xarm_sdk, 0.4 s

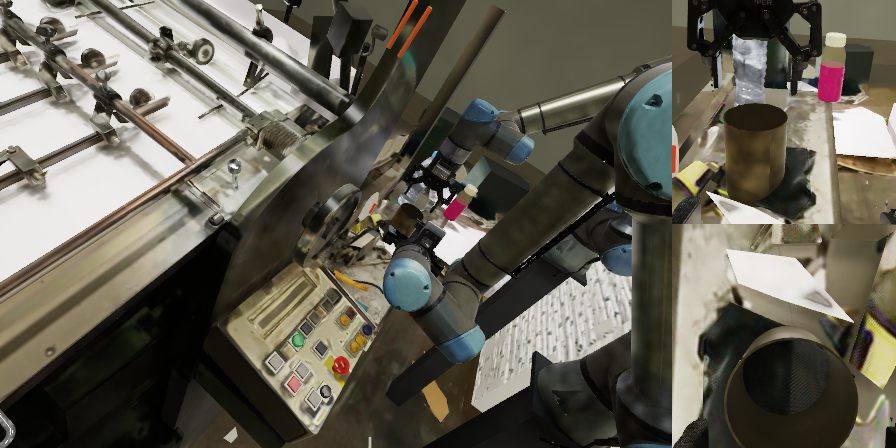R 484 -47 -7, 0 -1 -100, 100 9 0, 88. L 423 191 18, 8 -94 -34, -100 -8 0, 87. Camera 441 919 479, 19 -78 -60, -78 -49 39
right.set_servo_cartesian([484.0, -47.4, -7.5, 179.8, 0.4, 95.1])
right.set_gripper_position(850)
left.set_servo_cartesian([422.9, 191.4, 18.1, -179.5, -69.9, -85.7])
left.set_gripper_position(843)

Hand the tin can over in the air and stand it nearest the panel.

right.set_servo_cartesian([482.6, -44.3, -35.2, 179.8, 0.4, 95.1])
left.set_servo_cartesian([422.7, 191.7, 18.0, -179.7, -70.0, -85.5])
left.set_gripper_position(850)
